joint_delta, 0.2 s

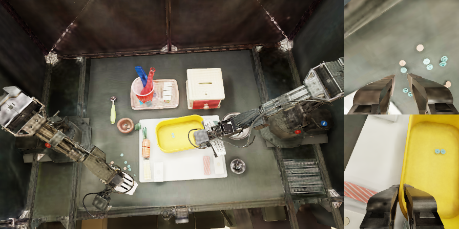R joints 10 -1 46 7 10 -11, -76 -91 51, -12 54 -83, 97 26 2, 5. L joints -39 4 35 -1 50 83, -191 219 27, -1 0 -100, 53 85 0, 19. Camera -289 27 976, 36 -2 -93, -6 -100 -1

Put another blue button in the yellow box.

R500500500500500500495 L495515508502491500501
